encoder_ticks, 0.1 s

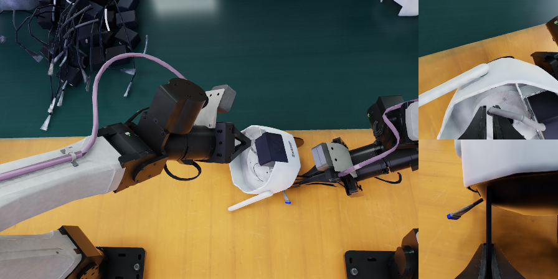R joints 2 103 31 -34 -63 -107, 163 -124 41, -16 88 -44, 98 18 -1, 3. L joints -43 80 35 1 21 -40, 216 -6 107, 24 -71 -66, -29 -70 65, 5. Camera -12 -15 690, 37 11 -92, 2 -99 -11
2074,3218,2396,1663,1335,826,3,1555,2963,2444,2054,2284,1588,5

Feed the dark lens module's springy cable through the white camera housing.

2074,3218,2396,1663,1335,826,0,1562,2959,2463,2027,2300,1643,0
